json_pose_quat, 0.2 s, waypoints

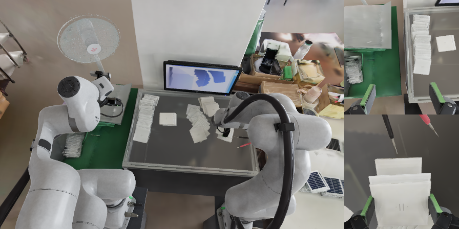R 462 -265 53, -1 0 -100, -97 25 1, 89. L 349 368 382, 48 1 -88, 1 -100 0, 91. Camera -182 33 1145, 55 3 -83, 10 -99 3
{"right": {"position": [0.462, -0.265, 0.053], "rotation": [0.003, 0.613, -0.790, -0.002], "gripper": 0.089}, "left": {"position": [0.349, 0.368, 0.382], "rotation": [0.001, -0.969, -0.007, -0.247], "gripper": 0.091}}

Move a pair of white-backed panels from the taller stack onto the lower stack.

{"right": {"position": [0.467, -0.266, 0.051], "rotation": [0.001, 0.612, -0.791, 0.001], "gripper": 0.080}}
